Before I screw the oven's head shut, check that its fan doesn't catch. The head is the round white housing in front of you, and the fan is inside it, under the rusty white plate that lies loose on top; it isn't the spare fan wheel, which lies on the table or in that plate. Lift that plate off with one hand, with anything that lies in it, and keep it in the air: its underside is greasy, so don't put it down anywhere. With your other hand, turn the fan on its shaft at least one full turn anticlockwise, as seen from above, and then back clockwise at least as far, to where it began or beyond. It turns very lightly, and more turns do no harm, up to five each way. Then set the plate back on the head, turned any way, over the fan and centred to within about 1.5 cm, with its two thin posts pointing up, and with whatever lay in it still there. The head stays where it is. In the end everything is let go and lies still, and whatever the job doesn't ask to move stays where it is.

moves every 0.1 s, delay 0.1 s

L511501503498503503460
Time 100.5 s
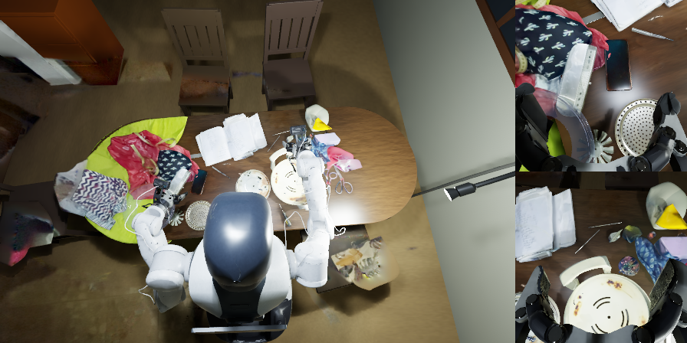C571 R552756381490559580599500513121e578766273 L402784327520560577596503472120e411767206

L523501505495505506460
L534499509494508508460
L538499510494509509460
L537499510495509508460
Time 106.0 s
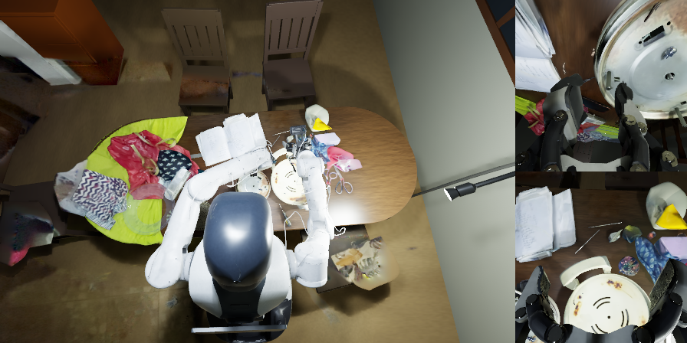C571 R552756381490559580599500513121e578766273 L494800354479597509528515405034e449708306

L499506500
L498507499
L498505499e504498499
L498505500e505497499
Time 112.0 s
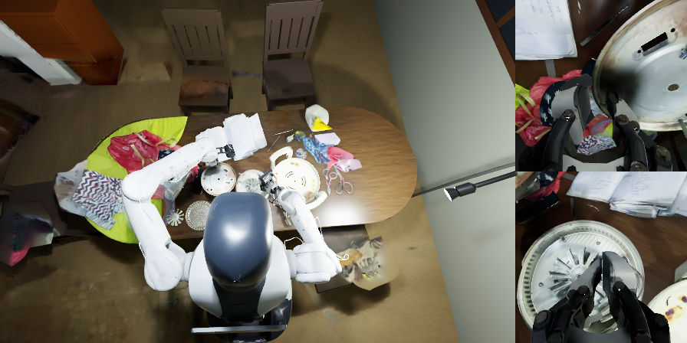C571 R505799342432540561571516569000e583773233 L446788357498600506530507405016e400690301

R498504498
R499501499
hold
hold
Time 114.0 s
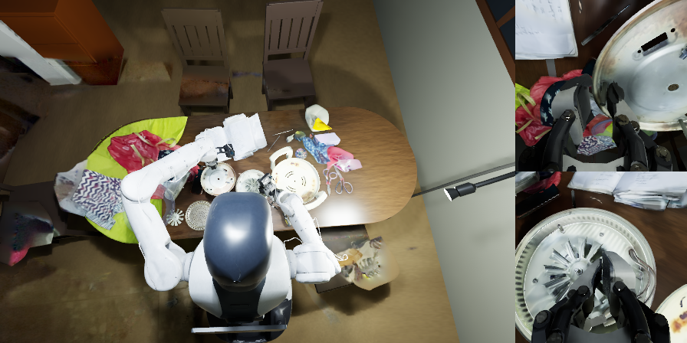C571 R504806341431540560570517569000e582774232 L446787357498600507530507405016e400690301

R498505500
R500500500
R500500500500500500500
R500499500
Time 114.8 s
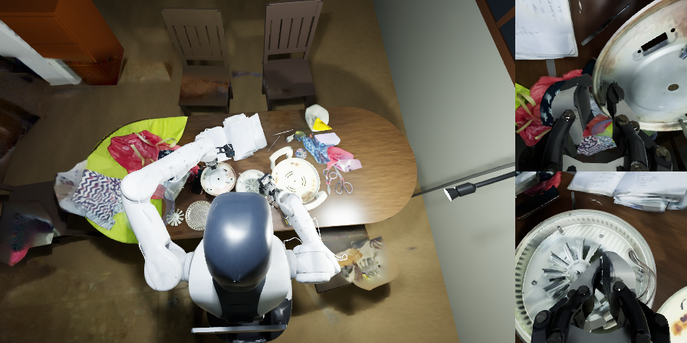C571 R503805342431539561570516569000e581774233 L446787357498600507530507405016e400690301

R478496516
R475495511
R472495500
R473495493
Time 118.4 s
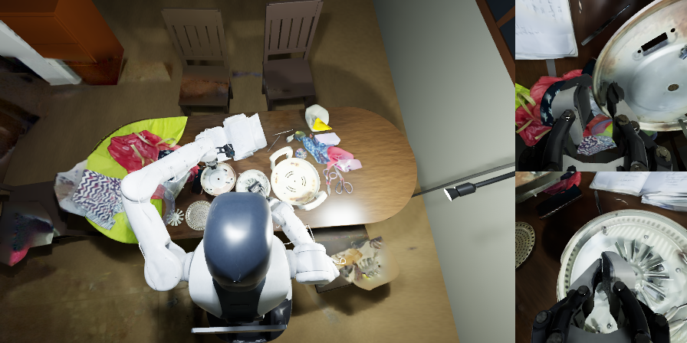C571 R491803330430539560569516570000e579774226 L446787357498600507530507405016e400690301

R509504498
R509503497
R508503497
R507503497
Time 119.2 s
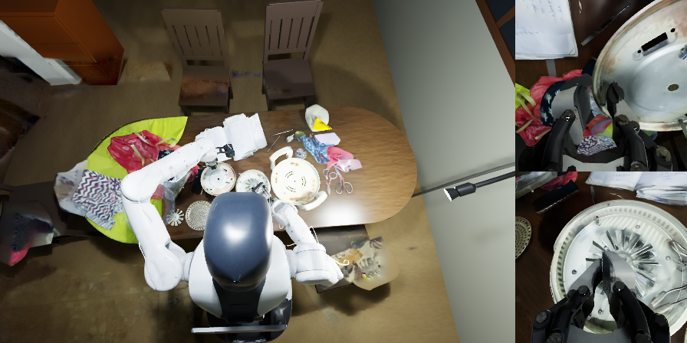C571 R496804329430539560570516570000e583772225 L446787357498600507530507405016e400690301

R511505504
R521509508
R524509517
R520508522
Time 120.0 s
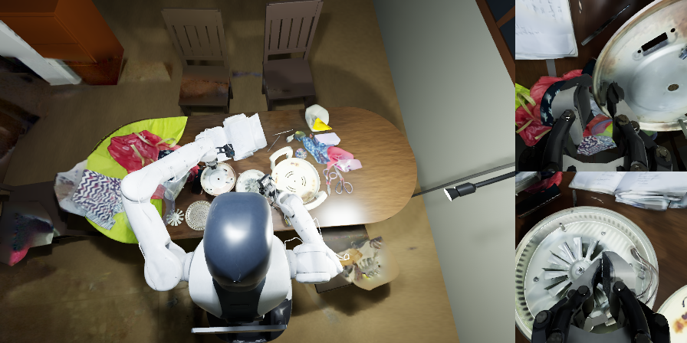C571 R503806342430539560570516570000e583773233 L446787357498600507530507405016e400690301

R478497515
R474497510
R472496499
R473497492
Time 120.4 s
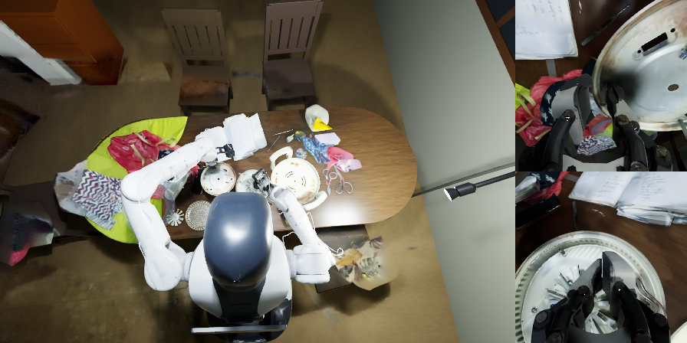C571 R495804347431539561570516570000e577776239 L446787357498600507530507405016e400690301

R476498482
R480499476
R489502471
R497503469
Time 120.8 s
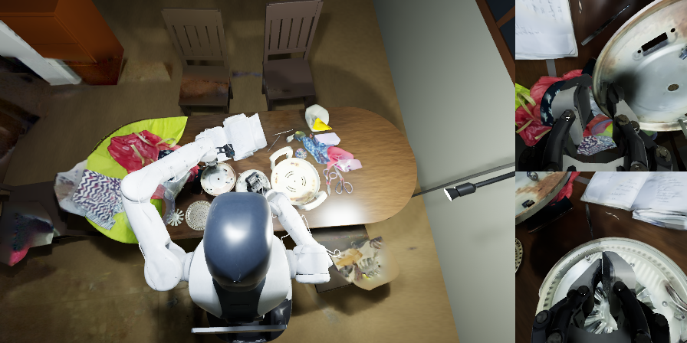C571 R487802341431539561570516570000e574777236 L446787357498600507530507405016e400690301

R508506471
R515508474
R522510482
R526511488
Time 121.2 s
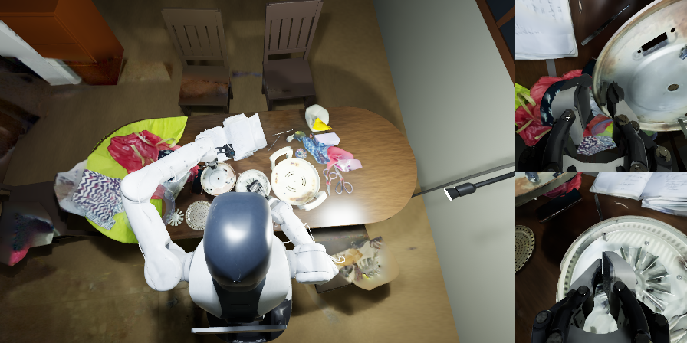C571 R490803331430538560569516570000e579774228 L446787357498600507530507405016e400690301

R528511498
R528511506
R524510515
R520508522
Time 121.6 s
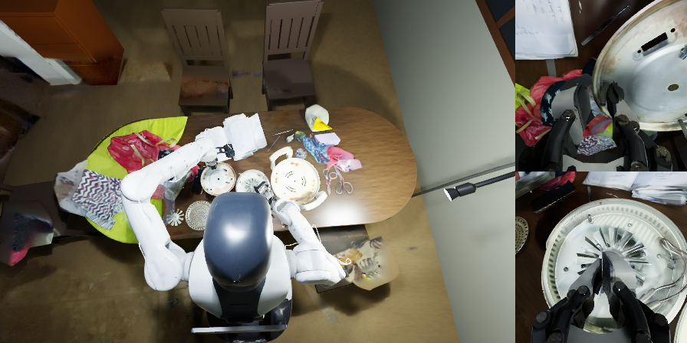C571 R500805331430538560569517570000e585771226 L446787357498600507530507405016e400690301

R511506526
R505504528
R501503517
R494502513
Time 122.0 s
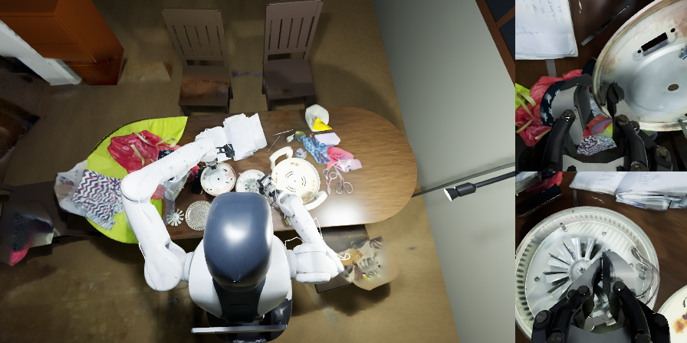C571 R503806341430539560570516570000e584773233 L446787357498600507530507405016e400690301

R489501512
R488500512
R493502507
R494502504
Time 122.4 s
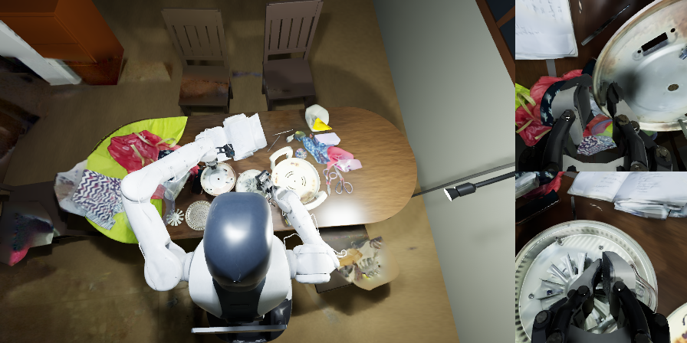C571 R500805346430539560569517570000e580775238 L446787357498600507530507405016e400690301

R493502502
R491501501
R491501501
R492501501
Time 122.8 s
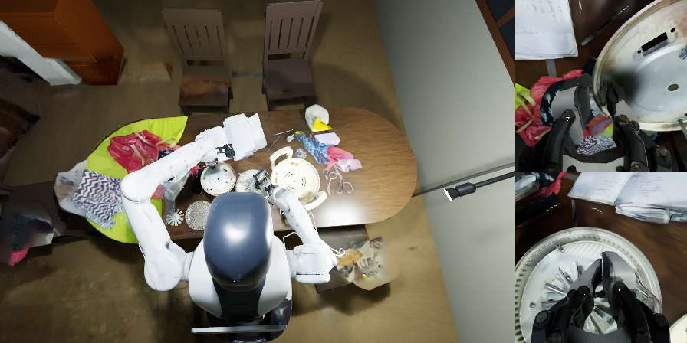C571 R497804347430539560570516570000e579775239 L446787357498600507530507405016e400690301

R492502501
R493502501
R496502500
R499503500
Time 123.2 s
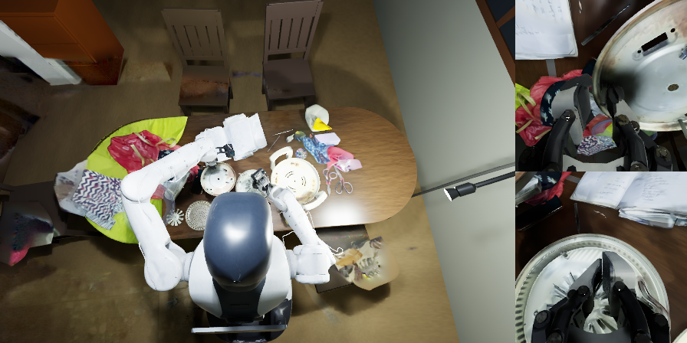C571 R494803347430539560569516570000e577776240 L446787357498600507530507405016e400690301

R500503499
R500503499
R500503499
R500503499
R500503499
R500503499
R510506496
R521508494
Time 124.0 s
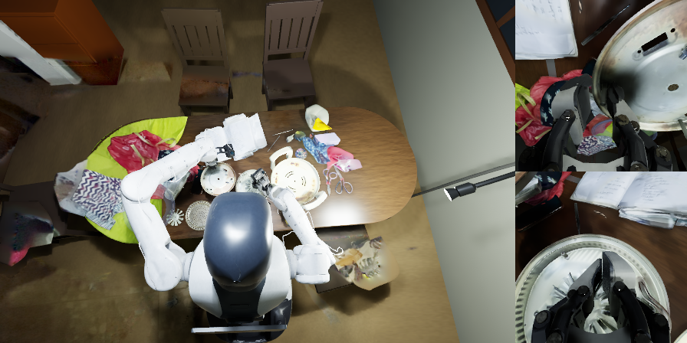C571 R495804347430539560569516570000e578776240 L446787357498600507530507405016e400690301

R525510486
R521509479
R511507473
R505505470
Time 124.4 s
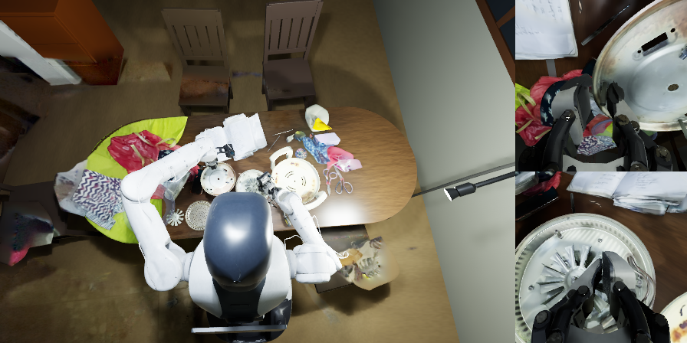C571 R503806342431539561570516570000e583773234 L446787357498600507530507405016e400690301

R495503470
R488502472
R479499478
R474498483
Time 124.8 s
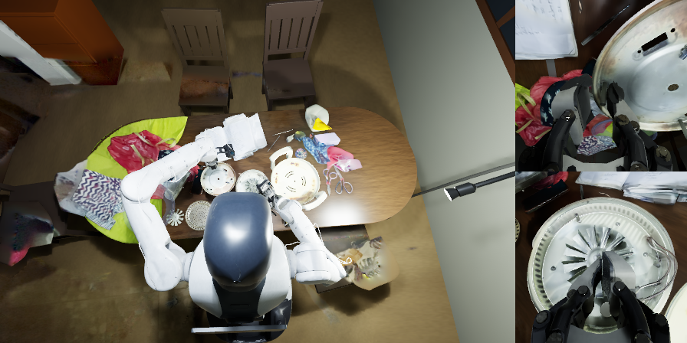C571 R501805332431539561570516570000e585771227 L446787357498600507530507405016e400690301

R471497492
R471496500
R475497510
R480498517
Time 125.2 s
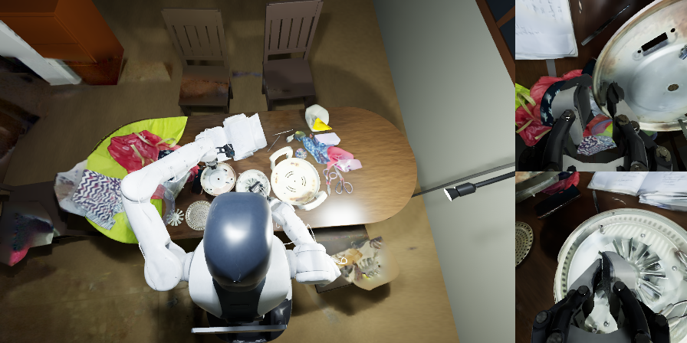C571 R491803331430539560570516570000e580774228 L446787357498600507530507405016e400690301

R489500524
R495501527
R505504527
R512505525
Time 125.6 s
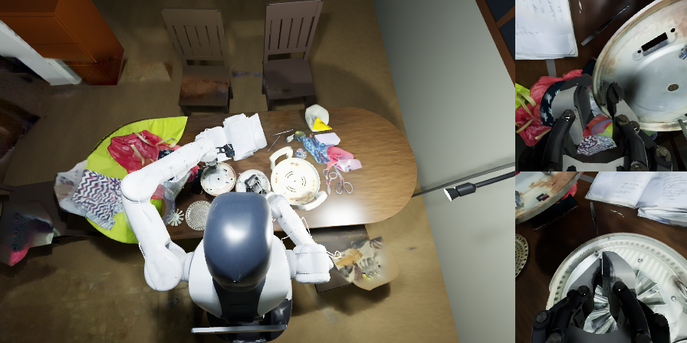C571 R486802341430539560569516570000e575777236 L446787357498600507530507405016e400690301

R521507520
R526509514
R529510504
R530510497
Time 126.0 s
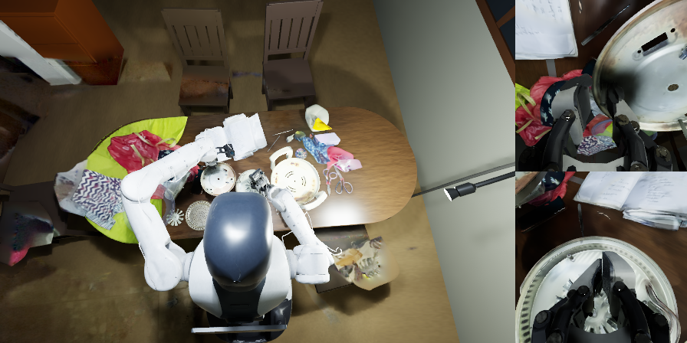C571 R494803347430539560569516570000e576776239 L446787357498600507530507405016e400690301

R525509486
R521509479
R511507473
R505505471
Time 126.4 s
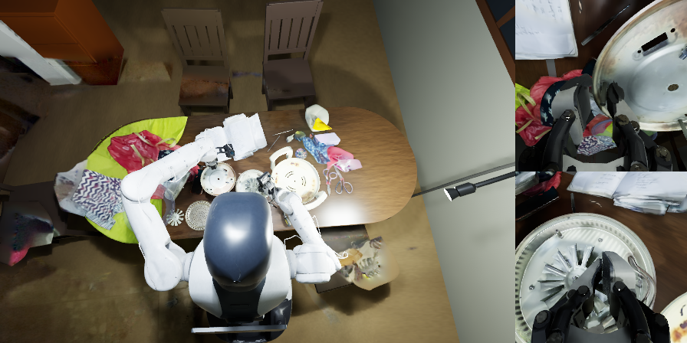C571 R503806342430539561570516570000e583773234 L446787357498600507530507405016e400690301

R495503471
R488502472
R479499477
R474498482
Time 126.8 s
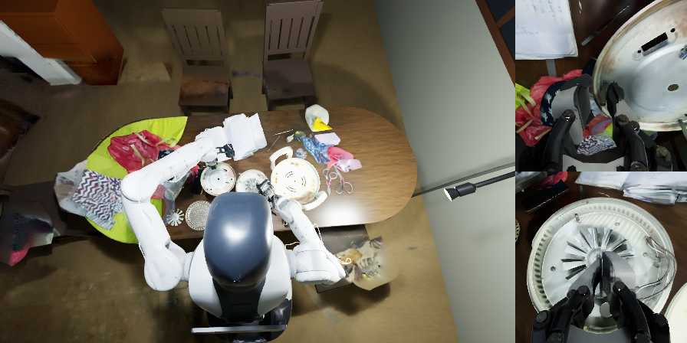C571 R500805331431539561570515570000e584772227 L446787357498600507530507405016e400690301

R471497492
R471497500
R475497511
R480498518
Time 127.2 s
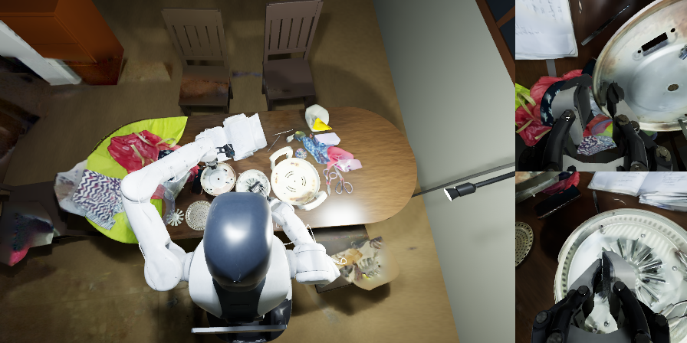C571 R491803331430539560570516570000e579774227 L446787357498600507530507405016e400690301

R489500524
R496502526
R505504526
R512505525
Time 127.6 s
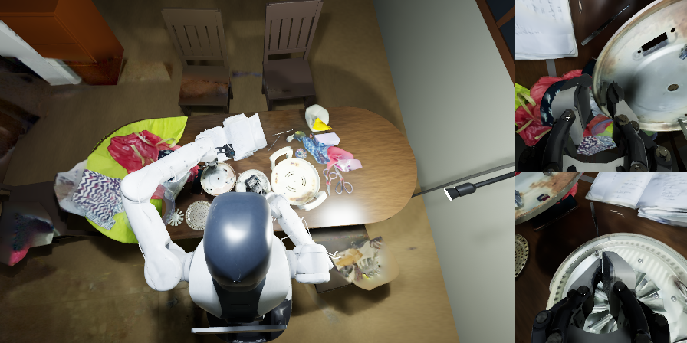C571 R487802341430539560569516570000e574777236 L446787357498600507530507405016e400690301

R521507520
R526509514
R529510504
R529510497
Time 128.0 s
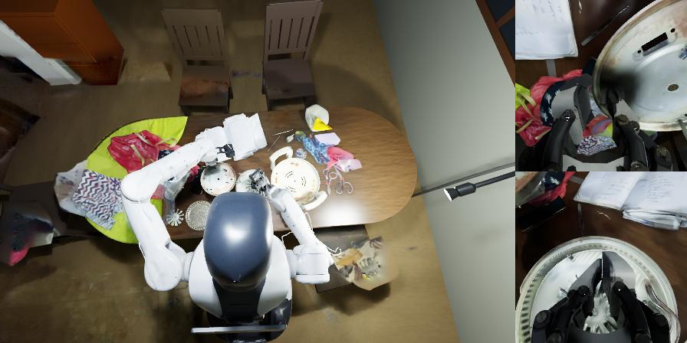C571 R495804347430539560569516570000e577776238 L446787357498600507530507405016e400690301

R525510487
R521509480
R512507473
R505506470
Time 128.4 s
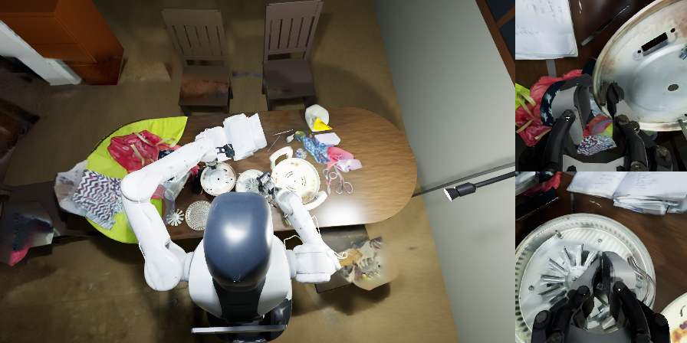C571 R503806342430539561570516570000e582774234 L446787357498600507530507405016e400690301

R495503470
R488502471
R480499477
R474498483
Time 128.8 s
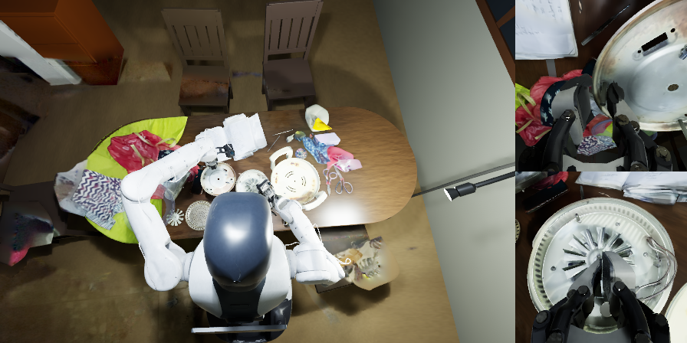C571 R501805332431539561570516570000e584772226 L446787357498600507530507405016e400690301

R471497493
R471497500
R475498510
R480498517
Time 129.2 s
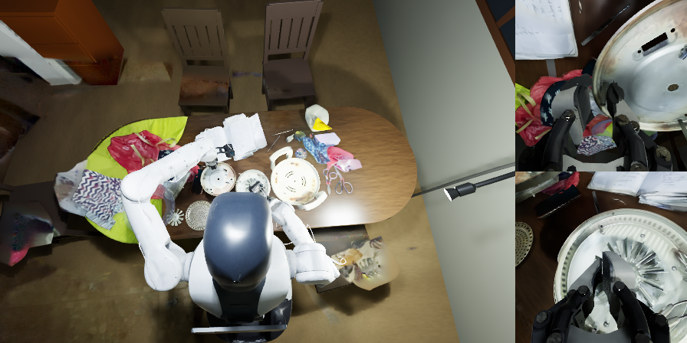C571 R491803331430539560570516570000e579774227 L446787357498600507530507405016e400690301

R489500523
R495502527
R505504527
R512506524
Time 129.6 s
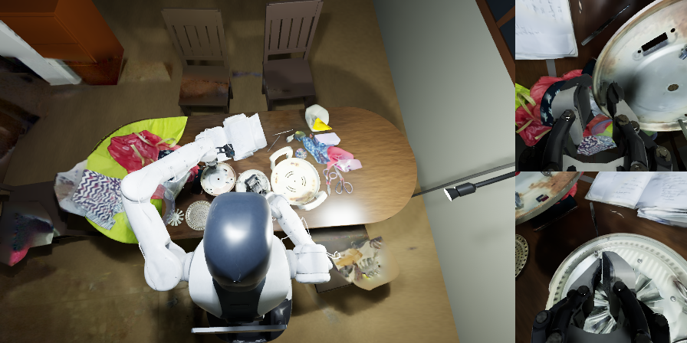C571 R486802340430539560569516570000e574777235 L446787357498600507530507405016e400690301

R521508519
R526509514
R529510504
R530510497
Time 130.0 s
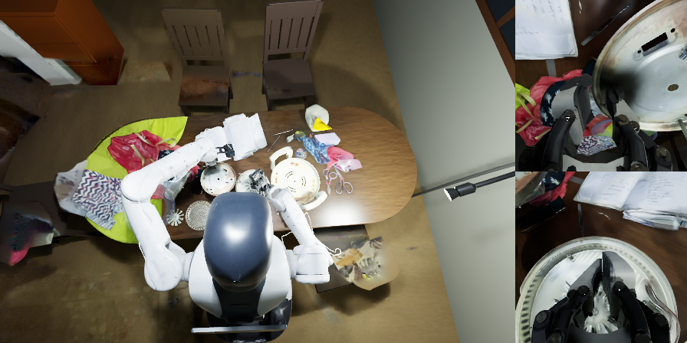C571 R495804347430539560569516570000e576776238 L446787357498600507530507405016e400690301

R525510486
R521509480
R511507473
R505506470
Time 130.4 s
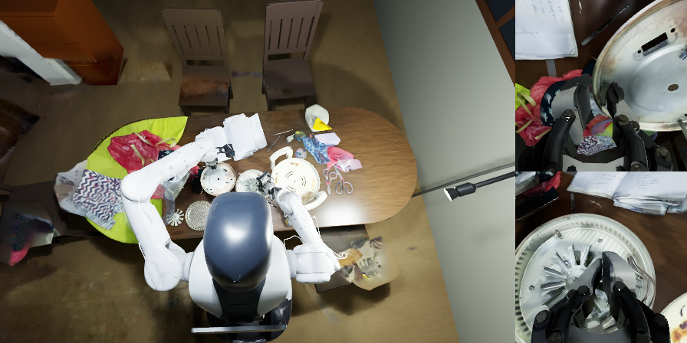C571 R503806342430539561570516570000e582774233 L446787357498600507530507405016e400690301

R495503470
R488502472
R480500478
R474498483
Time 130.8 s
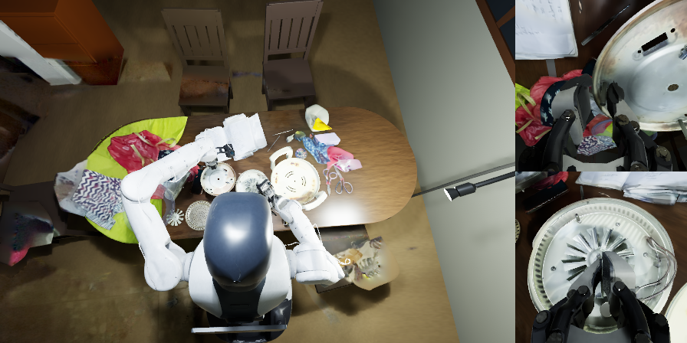C571 R501805332431539561570516570000e583772226 L446787357498600507530507405016e400690301

R471497492
R471497499
R475498510
R479498517
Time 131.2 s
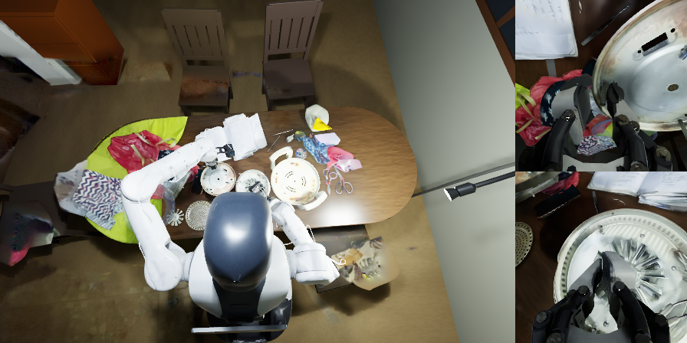C571 R491803331431539561570516570000e578774227 L446787357498600507530507405016e400690301

R489500523
R495502526
R499503517
R505504513
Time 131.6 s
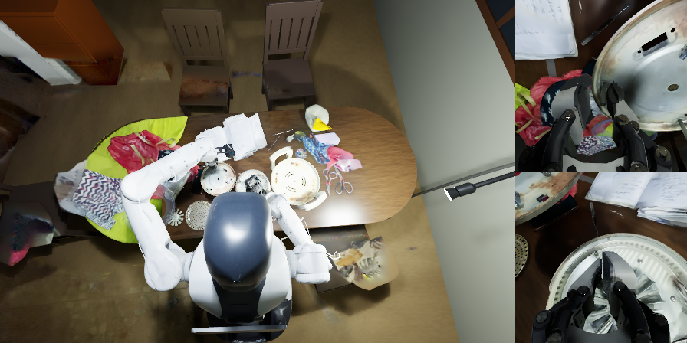C571 R486802339430539560570516570000e573777234 L446787357498600507530507405016e400690301

R508505513
R510506515
R507505509
R508505504
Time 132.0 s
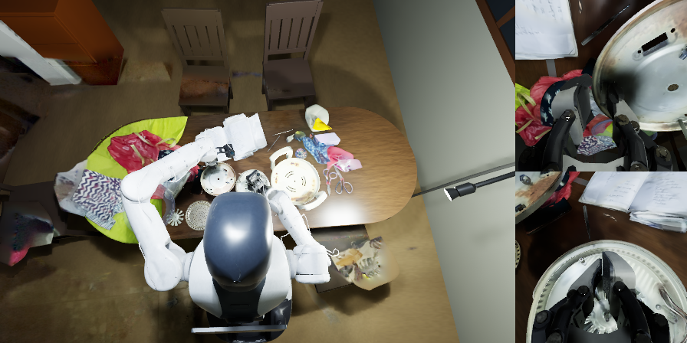C571 R489802345430539560570516570000e573778238 L446787357498600507530507405016e400690301

R509506503
R510506503
R509506503
R509506502
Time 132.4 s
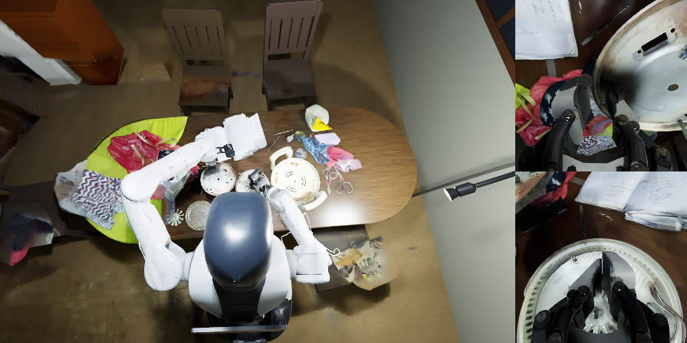C571 R491803346430539560569516570000e574777239 L446787357498600507530507405016e400690301

R509506503
R509506503
R506505502
R504505500
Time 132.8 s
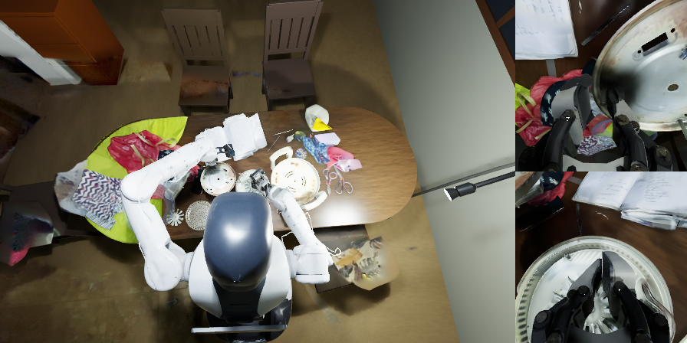C571 R493803347430539560569516570000e575777239 L446787357498600507530507405016e400690301

R502504499
R502504499
R502504499
R502504499
R502504499
R502504499
R503496499
R505488499
R512476498 L507501499
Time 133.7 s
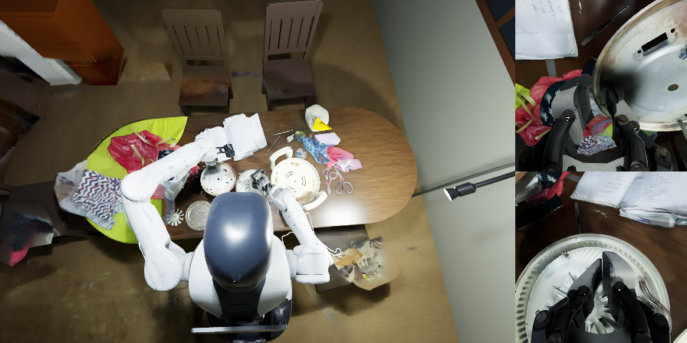C571 R494803347430540560570517570000e576777239 L446787357498600507530507405016e400690301

R518468499 L513502498
R514477500 L511502498
R520484499 L514503498500500502490
R529486497 L521504498500499504490
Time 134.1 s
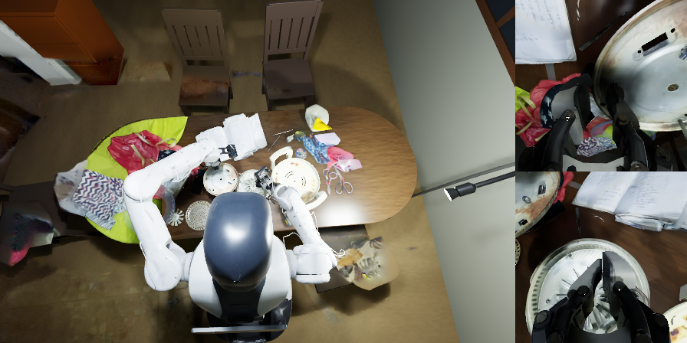C571 R500794346430540559569517570000e580775238 L450788357498600507530507405016e403690302

R532486499 L525504496
R530488498 L528505496501501503490
R531489497 L532506496501500504490
R534490497 L539506494501501504490
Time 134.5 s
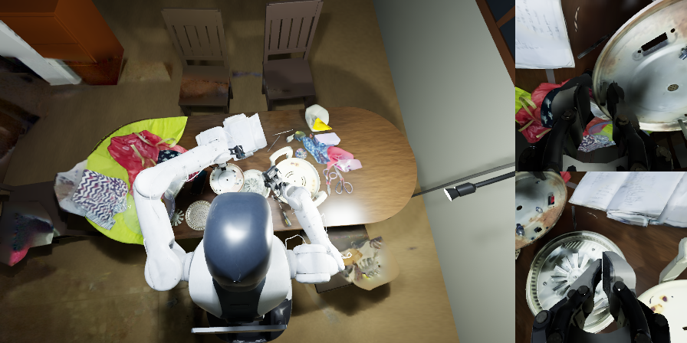C571 R512790345430540559569517570000e587771236 L460790356493599507530509405016e411692305

R534490497 L537506495501501504490
R534490497 L537506495500500504490e534513505
R533489497 L537506495500500504490e536513503
R533489497 L537507494501500503490
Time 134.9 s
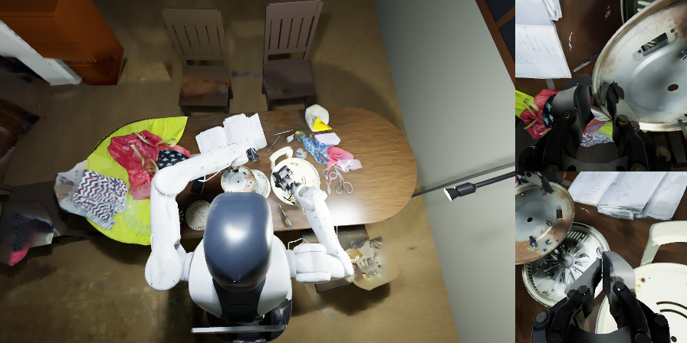C571 R525786344430540559569517570000e594766232 L474792355487599508529512405016e426695308

R533489497 L537507494501500504490
R533490497 L536507495500500504490
R521494499 L523505497
R517495499 L516509498501500501490
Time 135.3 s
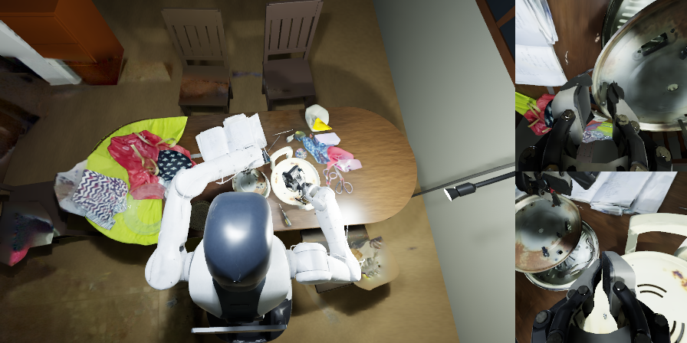C571 R537783343430540560569517570000e599762229 L488794353482598509528514405016e441700308

R516494498 L514513499501500502490
R518495499 L516515496
R512496500 L510510497e518506495
R505497500 L502509500e511503496
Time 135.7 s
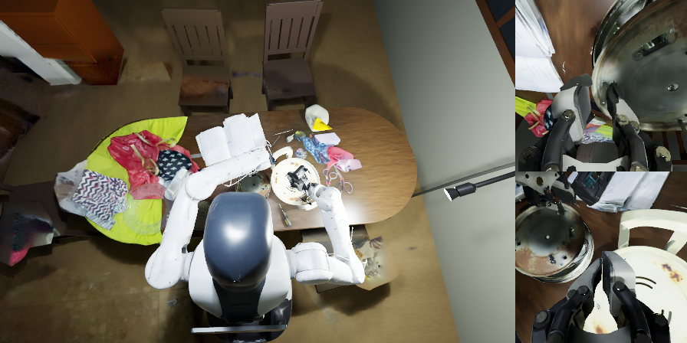C571 R544781343430540560570517570000e601759228 L494799352481598509528514405016e448704306

R501498500 L499509502
L498510501
R500498500 L499509499
R500498500 L499508500
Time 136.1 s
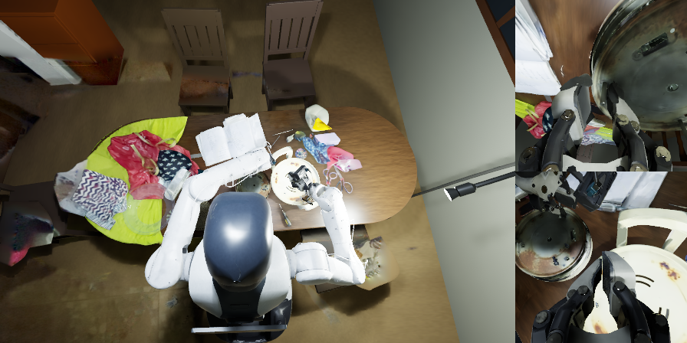C571 R544781343431540560570517570000e601759228 L494802353480598510528515405016e450705306

L499504500
L499504500
L499506500
L499505500
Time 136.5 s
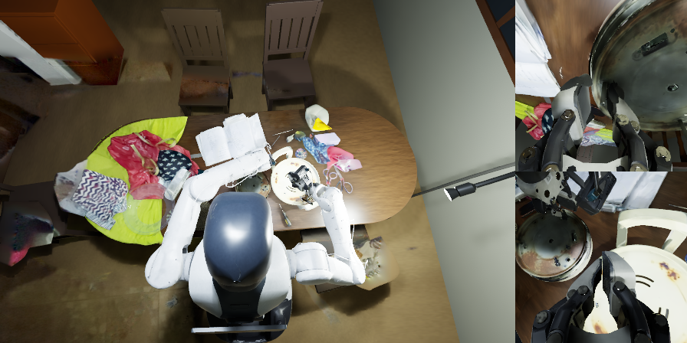C571 R544781343431540560570516570000e601759228 L493804353481598510528515405016e450706306

L500504500
L500503500
L500503500
hold
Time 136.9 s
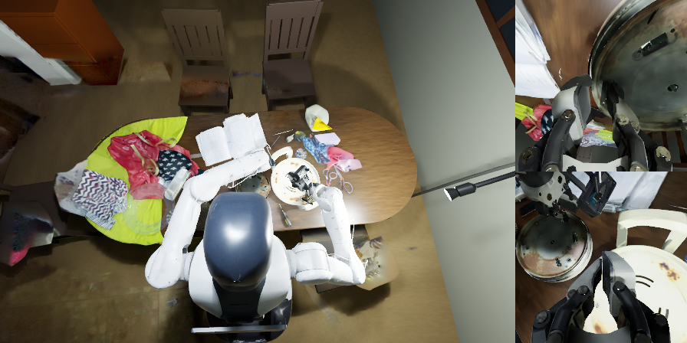C571 R544781343431540560570516570000e601759228 L493805353480598510528515405016e450707306

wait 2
L500501499500500501521
L500500500500500501521
L500500500500500501518
L500500500500500500505
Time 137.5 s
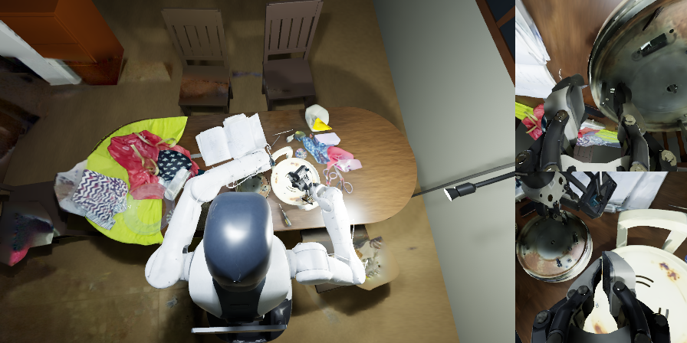C571 R544781343430540560570516570000e601759228 L493805353480597510528515405035e450708305

hold
hold
hold
hold
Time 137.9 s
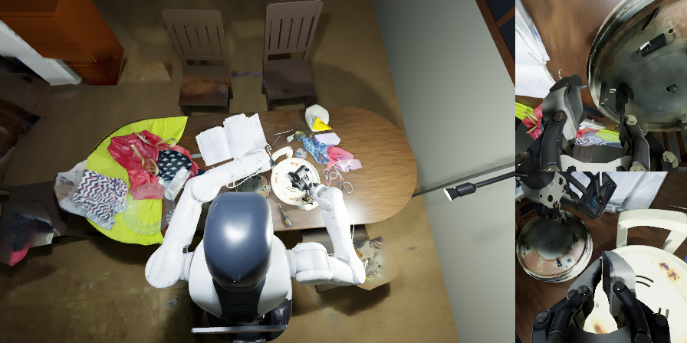C571 R544781343430540560570516570000e601759228 L493806353480597510528515405036e450707305

hold
L501493500
L502487500
L505476499
L506469499
L496462500
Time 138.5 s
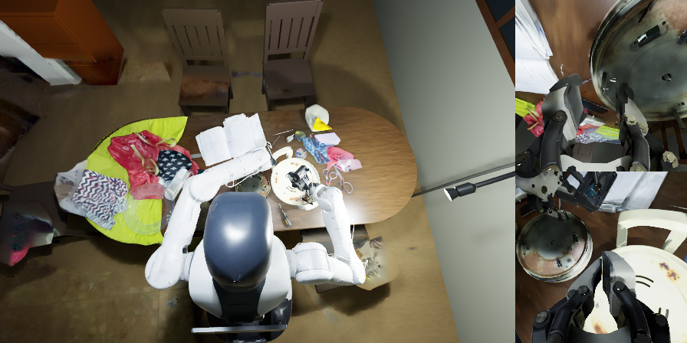C571 R544781343430540560570516570000e601759228 L494799352480597509528515405036e449704306

L483460500
L476469501
L476479500
L486491499
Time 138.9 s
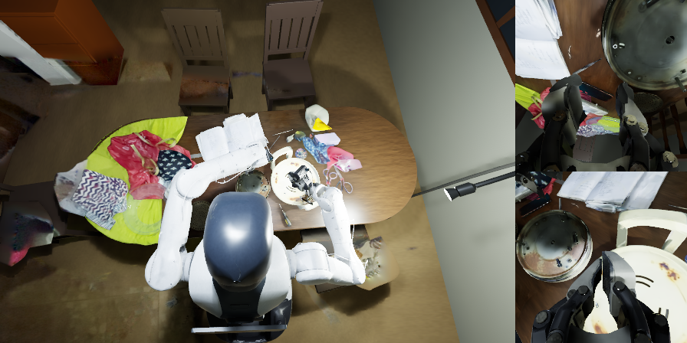C571 R544781343430540560570516570000e601759228 L488786353480597510528515405036e442694307

L496496499
L501500498
hold
Le503496499
